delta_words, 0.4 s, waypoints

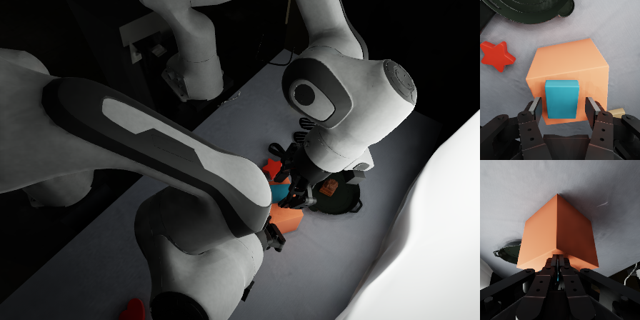R 50 581 222, 35 71 61, -87 0 50, 1. L 94 572 283, -37 93 -3, 9 0 -100, 53. Camera 701, 0 84 53, 100 0 0

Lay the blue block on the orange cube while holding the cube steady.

R left 1 up 6 near 1 tipaway 0 close 1 L right 11 up 25 away 41 tipnear 1 cw 5 tipright 2 close 1
